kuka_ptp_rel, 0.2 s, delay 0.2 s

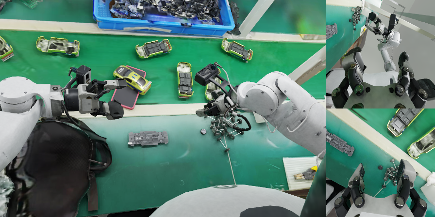R joints -46 -40 40 -109 -30 11 73, 418 -175 113, 28 27 -92, 58 -81 -6, 80. L joints 54 -48 -45 -75 -59 4 -68, 413 100 203, 6 -100 -4, 37 -1 93, 82. Camera 96 186 851, 38 -26 -89, -13 -96 23

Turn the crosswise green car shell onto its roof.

R: PTP_REL {A1 4.76, A2 -9.94, A3 -2.91, A4 12.17, A5 -2.35, A6 -5.17, A7 -2.32}
R: GRIP(80.7)
L: GRIP(82.9)
